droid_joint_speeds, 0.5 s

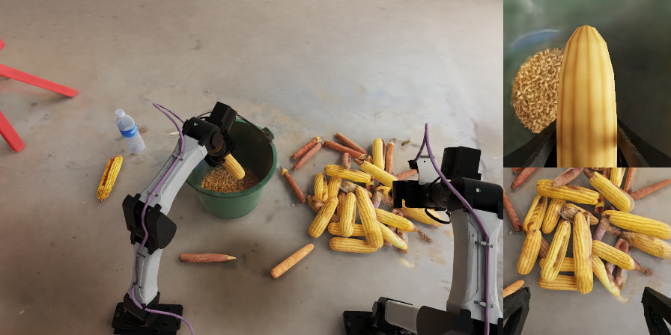R joints -12 75 92 -78 -7 -12, 284 -380 308, 49 2 -87, 3 -100 -1, 90. L joints -26 122 131 -74 -9 -66, 456 146 237, 44 -3 -90, 59 -74 32, 38. Camera -114 30 1004, 56 2 -83, 3 -100 0

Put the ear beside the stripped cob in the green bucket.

[0.00, 0.00, 0.00, 0.00, 0.00, 0.00, 0.00, -0.03, 0.31, -0.32, 0.18, -0.12, -0.15, 0.62]
